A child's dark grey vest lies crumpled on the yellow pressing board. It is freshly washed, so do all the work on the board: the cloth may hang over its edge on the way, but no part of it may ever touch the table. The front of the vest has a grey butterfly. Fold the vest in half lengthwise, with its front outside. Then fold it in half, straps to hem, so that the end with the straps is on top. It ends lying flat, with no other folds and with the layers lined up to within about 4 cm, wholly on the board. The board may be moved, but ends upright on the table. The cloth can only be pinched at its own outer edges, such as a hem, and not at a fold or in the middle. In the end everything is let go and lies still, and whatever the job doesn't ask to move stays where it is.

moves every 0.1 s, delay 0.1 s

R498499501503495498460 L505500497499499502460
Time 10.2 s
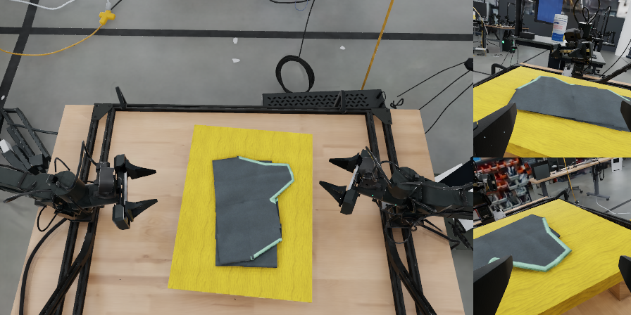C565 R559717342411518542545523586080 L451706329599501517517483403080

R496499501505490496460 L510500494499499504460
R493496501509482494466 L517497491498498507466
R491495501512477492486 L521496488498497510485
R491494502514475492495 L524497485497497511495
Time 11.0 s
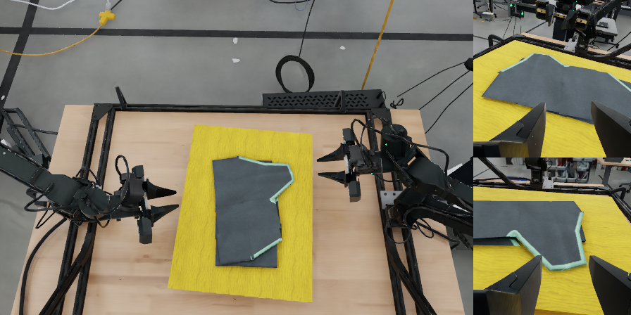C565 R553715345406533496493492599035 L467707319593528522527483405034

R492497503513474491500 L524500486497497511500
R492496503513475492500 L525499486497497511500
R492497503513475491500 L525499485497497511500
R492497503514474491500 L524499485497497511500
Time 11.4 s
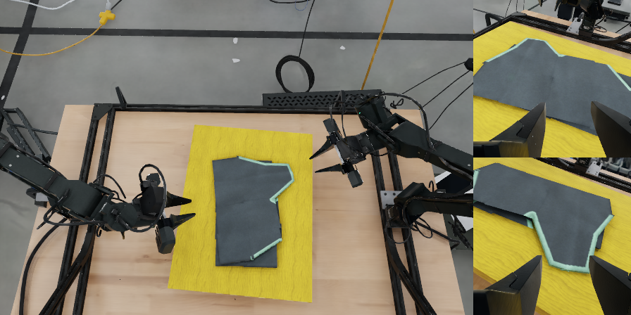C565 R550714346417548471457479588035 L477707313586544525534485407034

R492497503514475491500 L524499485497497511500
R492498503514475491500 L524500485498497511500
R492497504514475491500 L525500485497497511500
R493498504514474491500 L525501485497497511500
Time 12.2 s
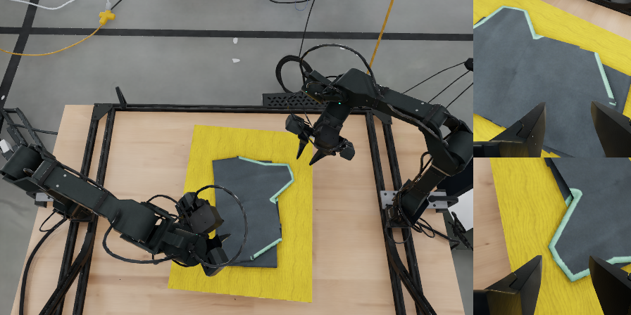C565 R544715349465580451407475526035 L498711301566570528547491412034

R491509504514475492500 L534514483497497511500
R491508504515477493500 L534514484497497511500
R491508504516478495500 L533514484497497511500
R493506503512483496500 L525511488498498508500
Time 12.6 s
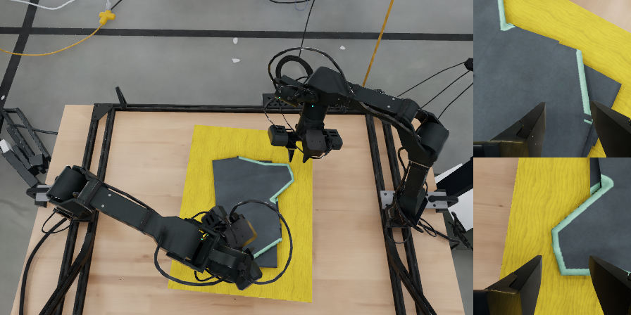C565 R540718350489591461402484489035 L511717294552581528552496415034

R495505503508488498500 L517508491499499506500
R498502502504494499500 L508503496499499503500
L503500499
hold
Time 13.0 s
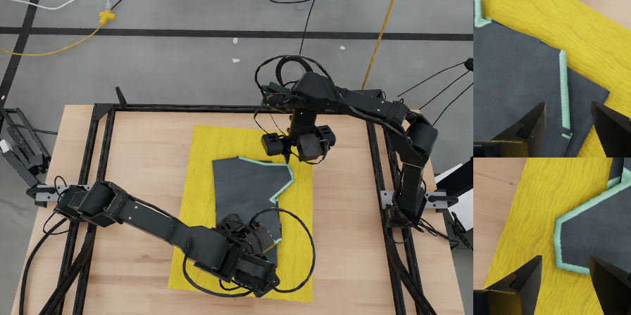C565 R539719351496594467404487477035 L515720292547584527553497415034

hold
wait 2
R500506499 L502505501
R500512496500500499500 L505510503
R502518495498499497500 L508515504
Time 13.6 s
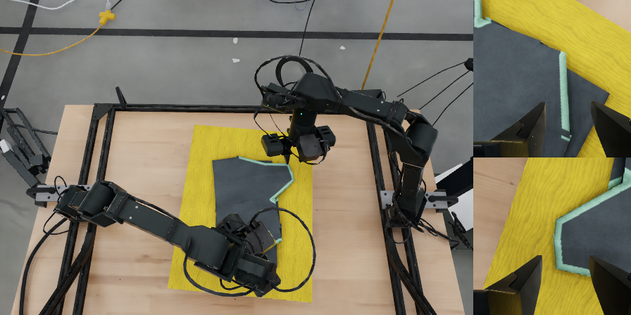C565 R539722351496594466404488477035 L516721292548584527554497416034

R502522494497498495500 L509518505
R502519495498498496500 L507516504
R501514497 L505514502
R500509498 L503509501
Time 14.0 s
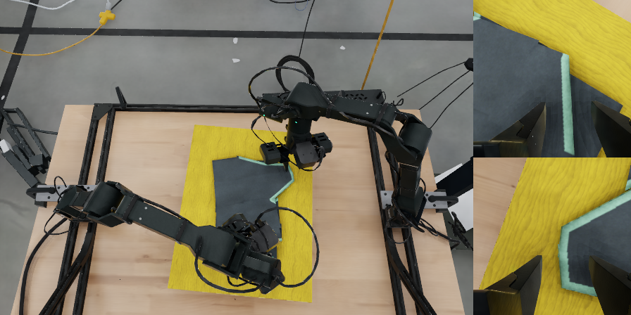C565 R539729348501593464403491475035 L519727294547584527554497416034

R501507499 L502506500
R500503500 L501503501
hold
hold
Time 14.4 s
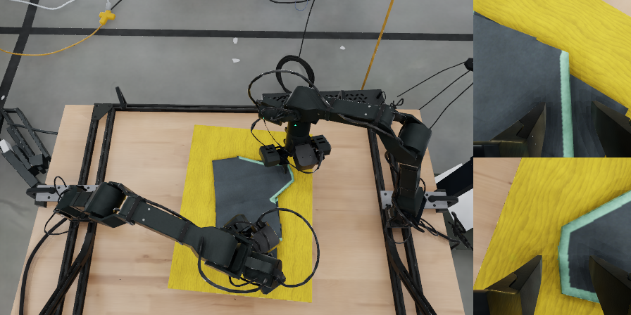C565 R539730348500593464404491475035 L519729294547584527554497416034

hold
R501501500499500499466 L500500500501500500466
R500500500499500499466 L500500500500500500466
R500500500500500500478 L500500500500500500479
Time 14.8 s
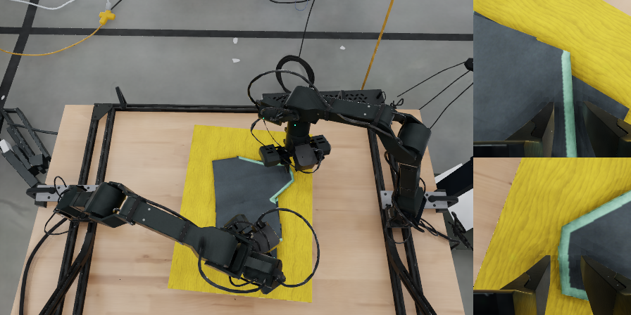C565 R539730348502593464403492475012 L519729294547584527554497416012

R500500500500500500489 L500500500500500500489
R500500499500500500489 L500500500500500500489
R501500499500500500489 L500500500500500500489
hold
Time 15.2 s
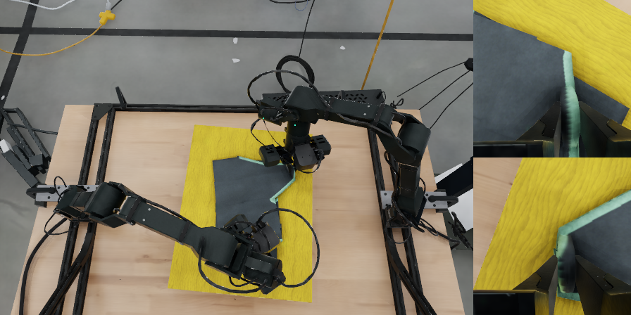C565 R539730348501593464403492475012 L519729294547584527554497416011

hold
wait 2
R501493501 L501496501
R501486500 L502491501
R503476501501501502490 L503483500
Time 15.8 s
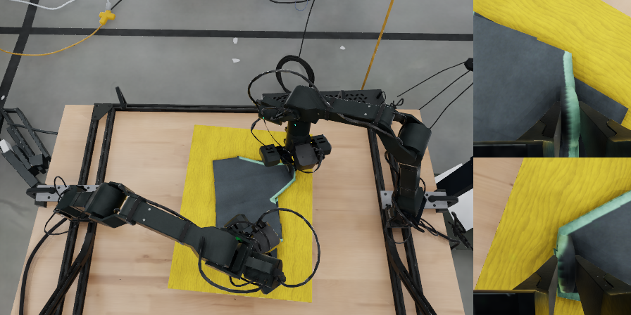C565 R540728348501593464403492475012 L520728294547584527554497416011

R504470501502502504490 L504478500
R505464501503502508490 L506471500500502496490
R506461501504503510490 L507466502499503494490
R504460501504504510490 L504464500499503493490
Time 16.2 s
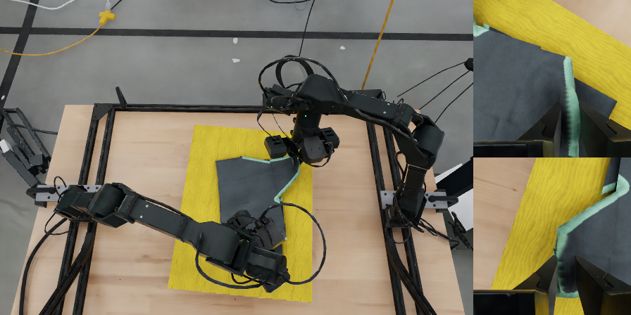C565 R541714349491594468404483477012 L522718294551582526551495414011

R500461501504504511490 L501461500499503492490
R497469500503503509490 L497469499499502494490
R496477499503502507490 L495477499499501496490
R497488499502501503490 L497488500
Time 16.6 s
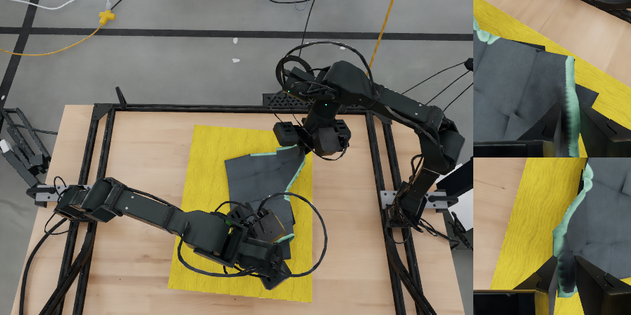C565 R541702349479594473406473481012 L522705294558578523548490413011

R499496499 L499496499
hold
hold
hold
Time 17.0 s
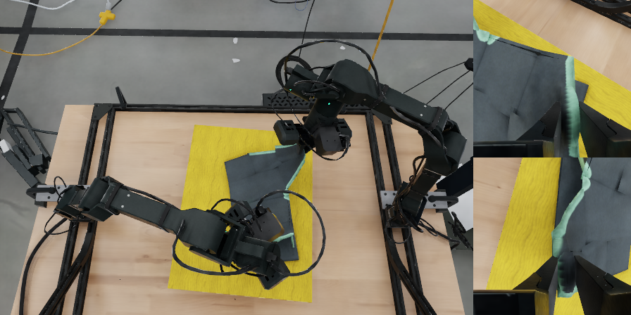C565 R541700349478594474406472480012 L522704294559578523548489413011

hold
hold
hold
hold
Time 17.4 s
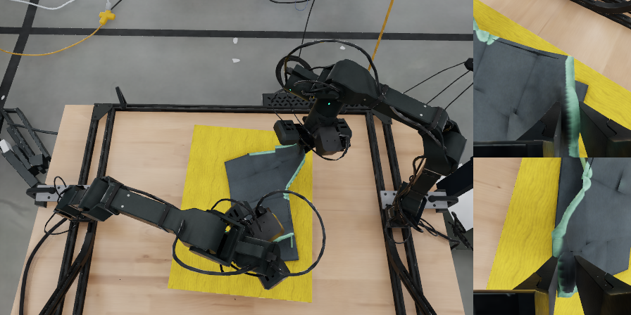C565 R541700349478594474406473481012 L522704294559578523548489413011

hold
hold
R491492498497500507490 L493499500501500502490
R480484496494499514490 L485500499501501503490
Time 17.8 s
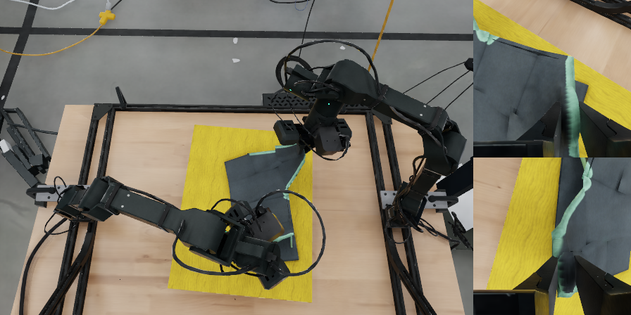C565 R540700348476593473406471481012 L521704294558578523548490413011

R469477493491497518490 L477501498501500506490
R464473491489496519490 L472501497501500509490
R460476491490497516490 L469503496501500507490
R458480492493499514490 L466508495501501506490
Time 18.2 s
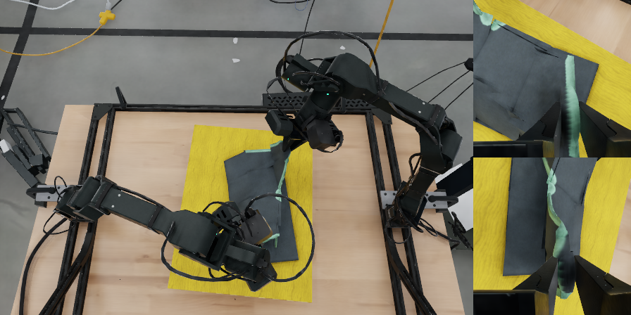C565 R526691346455580460418446484012 L510704293550583525549497413011

R465487494496500511490 L473508495500502503490
R473490496497501510490 L479507496
R486495499499501505490 L489503498
R495498499 L496501499
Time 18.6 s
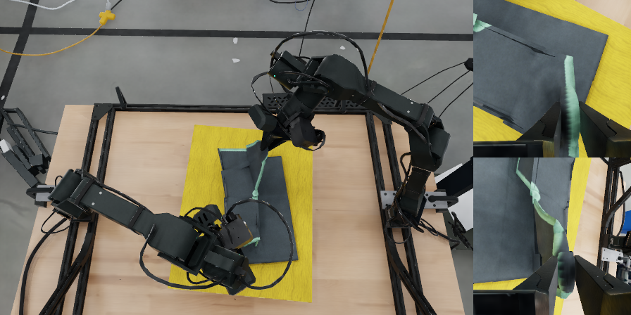C565 R514687344445572457425435487012 L501706291549584524547497412011

L500500500
hold
hold
hold
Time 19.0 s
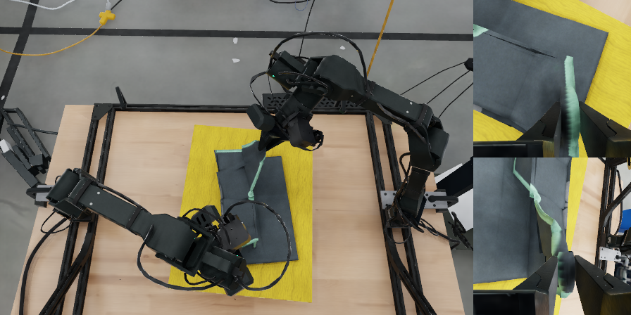C565 R515687344446572457424436487012 L501706291549584524548497412011

hold
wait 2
R495507499 L492502499500500497490
R489514498500499498490 L483505497501500495490
R485525498501499494490 L477512496501499490490
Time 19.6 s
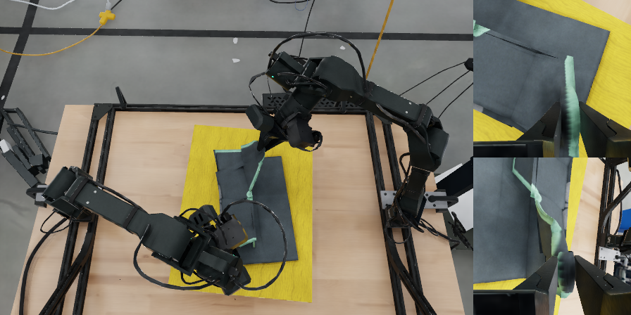C565 R512690344446573457424436487012 L498707291552582524547496412011

R485531498502499492490 L475516495501499486490
R489536497502500491490 L478521495501499482490
R492538499503500490490 L482522495502499480490
R496539500504501489490 L488523497501499485490
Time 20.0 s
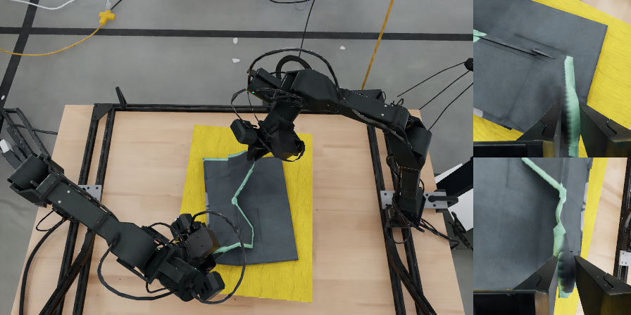C565 R508703343456580459417446484011 L489714289569567526546487412011

R499538500504501489490 L491523498501500491490
R502535500504501490490 L497521499500500500490
R504533501503501490490 L500520499499500508490
R505530500503500489490 L503518500499500514490
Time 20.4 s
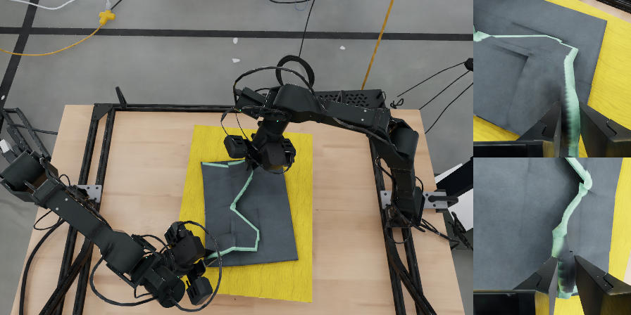C565 R508717343468587464410460482011 L487722289571565526545486412011

R505528501504500489490 L502518500499500517490
R504522501504501491490 L502513499498500514490
R503516500503501493490 L501510500498500512490
R502508499501500496490 L501505499499500506490
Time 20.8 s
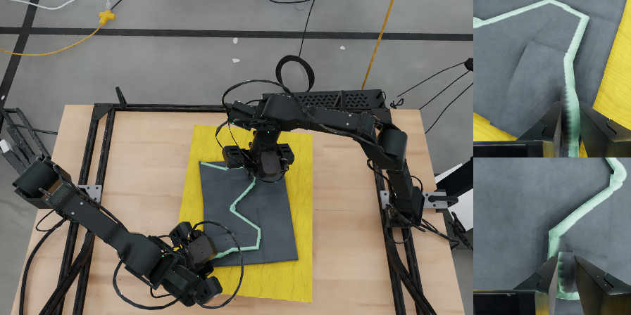C565 R510726343479592468406472481011 L488728289557578525548494412011

R501503500
hold
hold
hold
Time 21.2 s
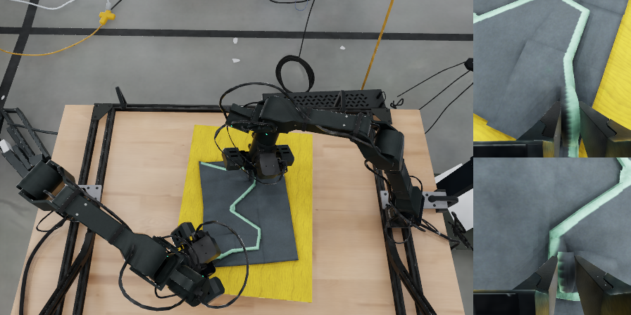C565 R510727343481593468405474481011 L488729288555580525548494413011

hold
L500500500500500500514
L500500500500500500509
L500500500500500500506
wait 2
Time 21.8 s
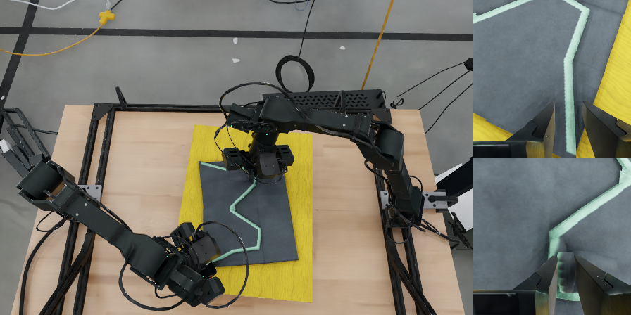C565 R510727343481593468405474481011 L488729288555580525548494413020

hold
L496492498
L492484497
L490476496499498500500
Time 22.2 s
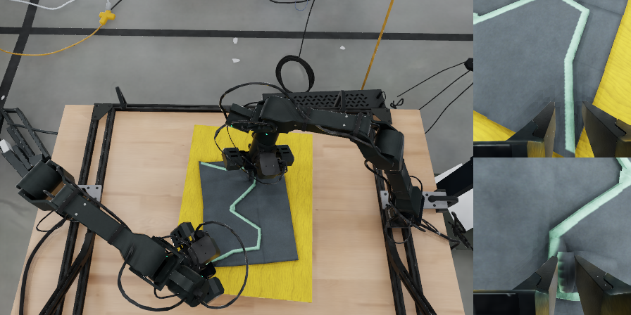C565 R510727343481593468405474481011 L486726288555580525548494413020

L490472496499496500500
L503478501495487498500
L515486505492479497500
L525492509489474497500
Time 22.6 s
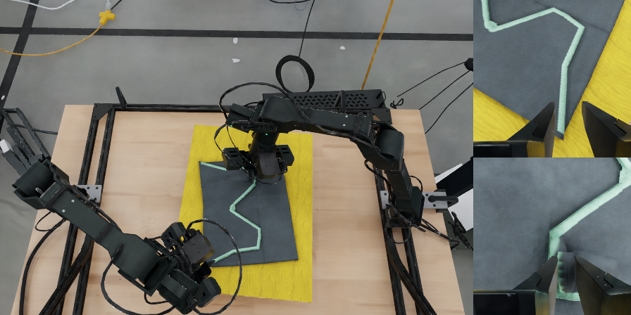C565 R510727343481593468405474481011 L487717288553580529562488422020

L528493510488473497500
L530496511488472497500
L531497511488472496500
L535504513489473496500
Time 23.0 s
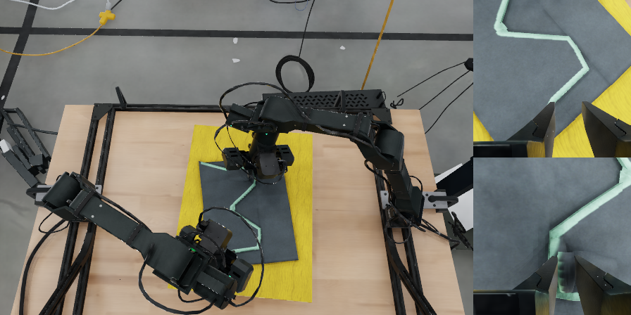C565 R510727343481593468405474481011 L499716292543582536586475455020

L538510516489473497500
L531511513490480496500
L522509509493488495500
L512505504496495497500
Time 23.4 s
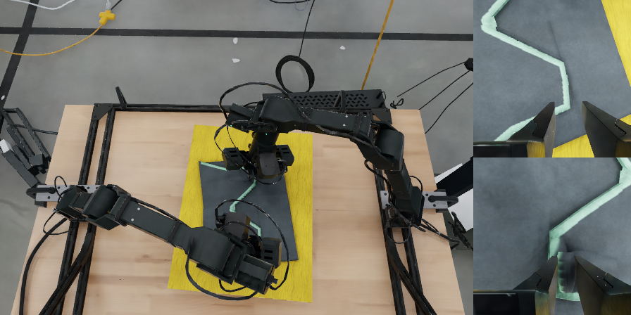C565 R510727343481593468405474481011 L512720297538585538593466485020

L504502502
L500500501
hold
hold
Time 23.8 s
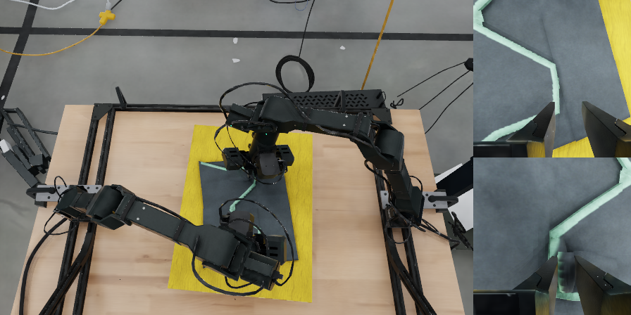C565 R510727343481593468405474481011 L513720297537585537593465486020

hold
L502506502
L504510504
L506516505501499502500
L507519506501499503500
L506517505
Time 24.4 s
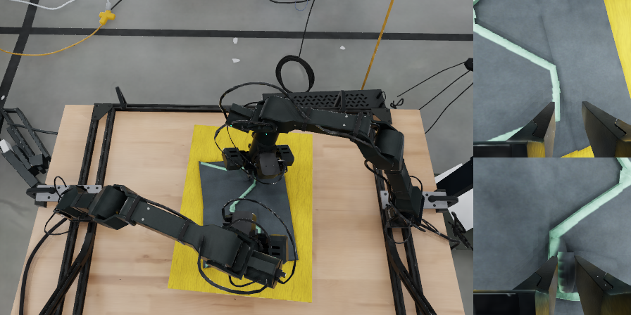C565 R510727343481593468405474481011 L514726299535586538594467487020

L504513503
L502509501
L501507501
L500504501
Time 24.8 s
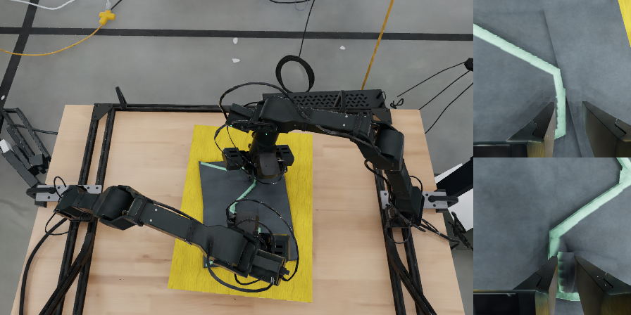C565 R510727343481593468405474481011 L515730300535586538594467487020

L500502500
hold
hold
L500501500500499501480
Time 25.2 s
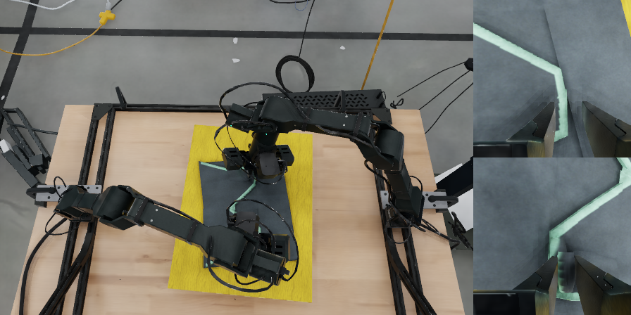C565 R510727343481593468405474481011 L516730300535586538594467487020

L500501500500499501480
L500500500500500500489
L500500500500500500489
L500500500500500500489
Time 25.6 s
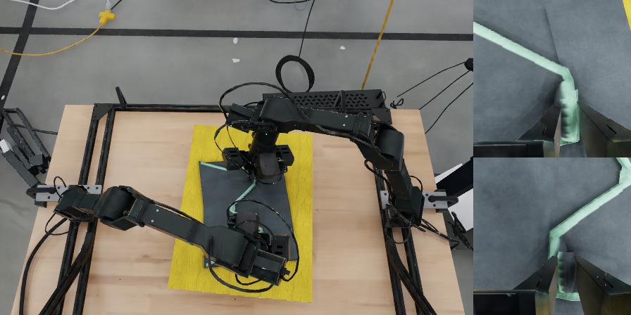C565 R510727343481593468405474481011 L516730300534586538594468488011

hold
hold
hold
hold
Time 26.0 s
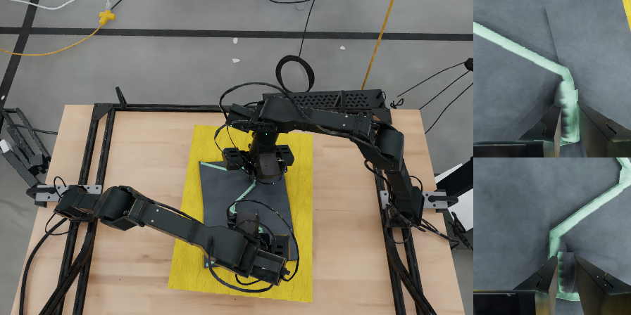C565 R510727343481593468405474481011 L516730300534586538594468488011

R498493500 L498492500
R497486500500501500490 L495486501
R494474500498506500490 L484474501501505501490
R492466501497510499490 L474466501502509502490
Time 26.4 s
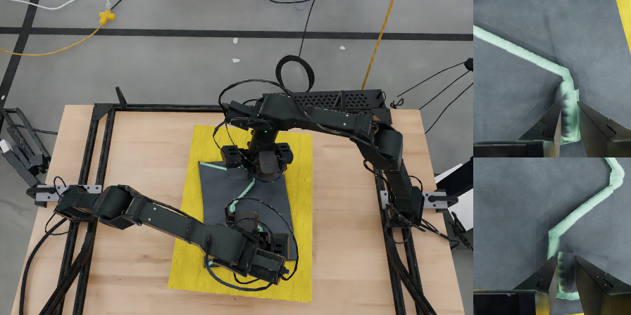C565 R509722344480593468405474484011 L513725301535586538594468487011

R493461501495517499490 L466462503504514504490
R495462501495521500490 L463463505504517505490
R504466500495526499490 L464466507505521506490
R510467498495528499490 L467468509506524507490
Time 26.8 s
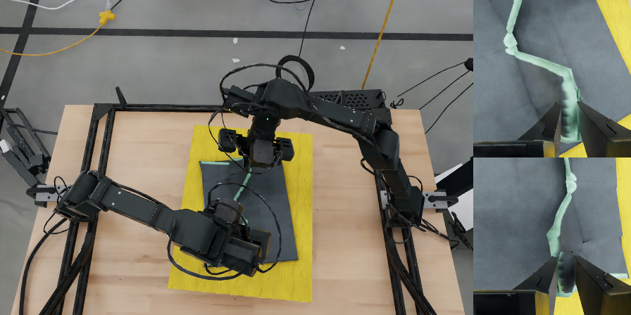C565 R507707344472591469404475512011 L500709302538586533590475464011

R515469497495530498490 L469471512507525508490
R515470496496531498490 L471471512507526508490
R516471493497531500490 L475471515508526508490
R516470491498530502490 L479472518510526507490
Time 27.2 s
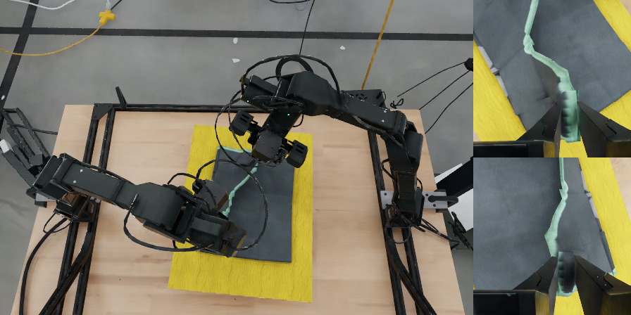C565 R513695342462590479418478553011 L489697307539588526573488432011

R516471489498530503490 L483472521511525506490
R517472488499530503490 L485472521512525505490
R517471487500531504490 L489471522513526504490
R517470487501531505490 L491469523514527502490
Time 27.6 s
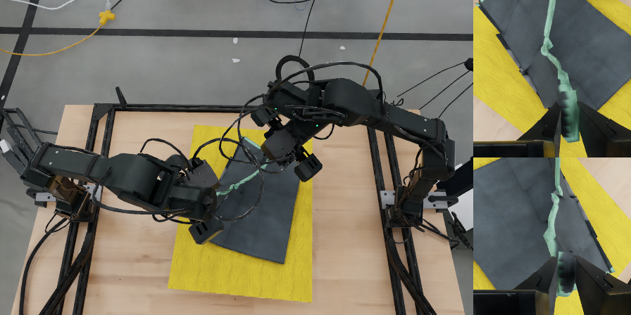C565 R520683337453588497448475581011 L483685316542587525544505410011

R517466486502531506490 L496466524516527500490
R517464485504530507490 L500464526518526499490
R517458485505526512490 L505459526519524497490
R516454486505523517490 L507454525519523494490
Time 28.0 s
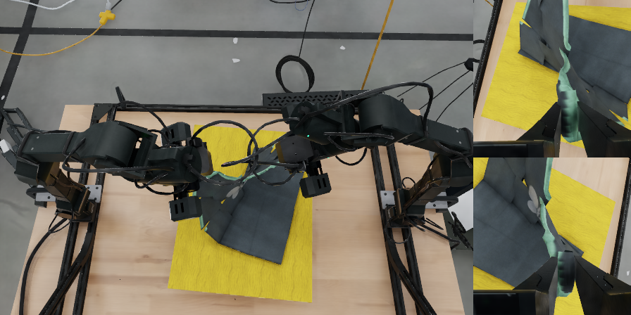C565 R526669331447582523487466593011 L483670326553581526509525404011

R514450497511515518490 L509450524523517491490
R513448507517509516490 L510449525527512488490
R511449521528505509490 L509449530532505489490
R509451530535504504490 L507451533535500491490
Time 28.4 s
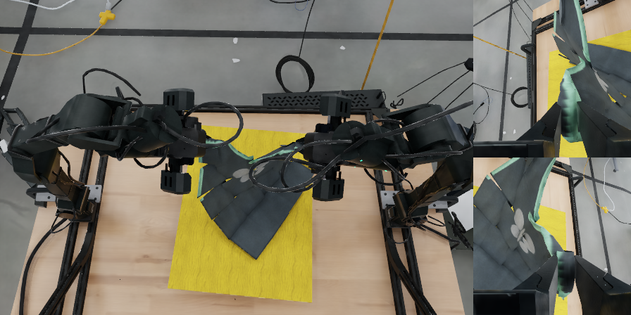C565 R531648332436561548511446583011 L488650336569561539497557418011

R509452535537504499490 L504452535537496495490
R508454535536505497490 L504454535536494497490
R508457538532507494490 L503458538533493501490
R507463541529509491490 L503463541530492504490
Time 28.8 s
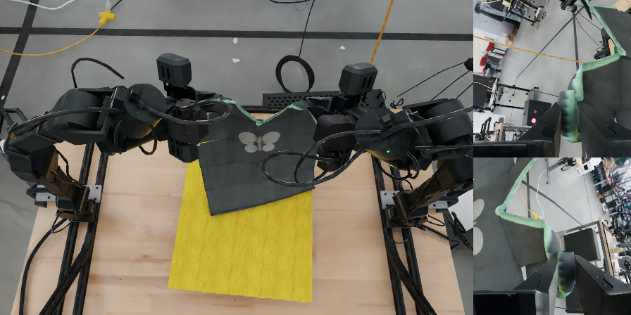C565 R534630347442532575510411545011 L491631351569530565503589455011

R507469545523509490490 L503469545526492505490
R506475548519508490490 L503475548522493506490
R506486551515505493490 L504487550515495505490
R505495551512502496490 L504496551509497504490
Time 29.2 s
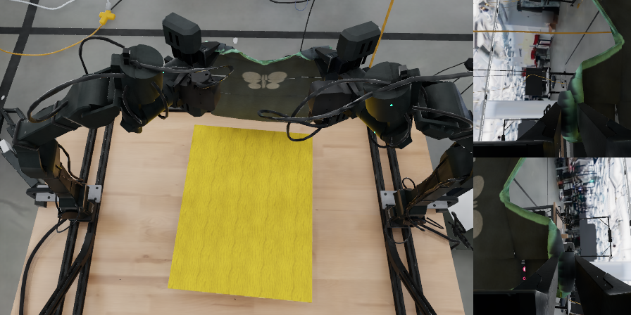C565 R537621366455517588500402519011 L492621371561513578499599485011

R503501540507501498490 L504502541505499503490
R502502529504500500490 L503503530503500502490
R502501514 L502502513
R501499504 L502501504
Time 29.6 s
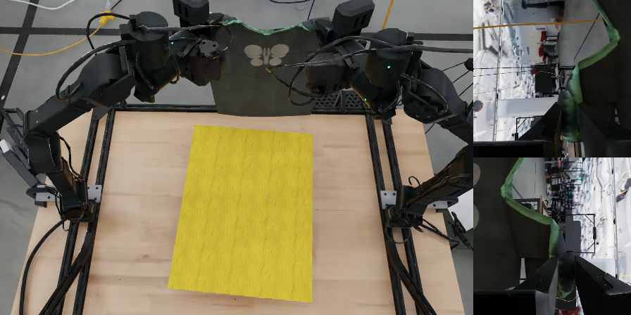C565 R537621379455511589499401512011 L493622384561511579497599489011

hold
hold
hold
hold
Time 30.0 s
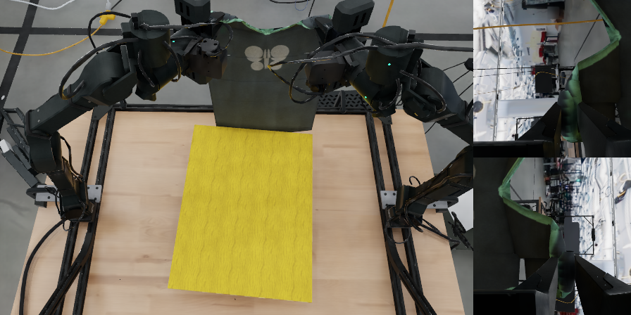C565 R537621379455511588499401512011 L493622384561511578496599489011

hold
hold
hold
hold
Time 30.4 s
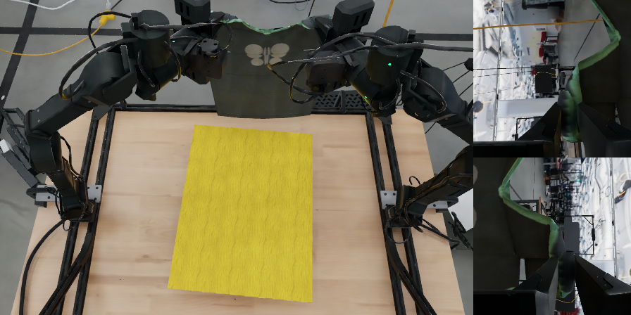C565 R537621379455511588499401512011 L493622384561511578496599489011

hold
hold
hold
hold
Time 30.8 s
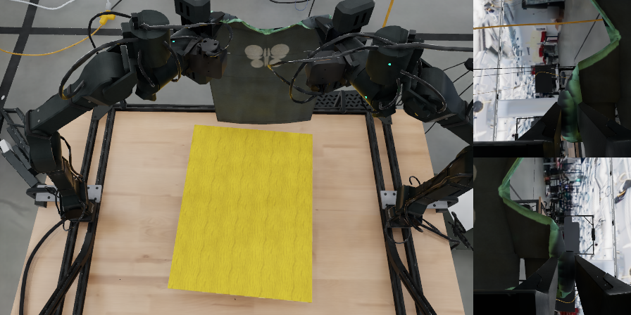C565 R537621379455511588499401512011 L493622384561511579496599489011

hold
hold
hold
hold
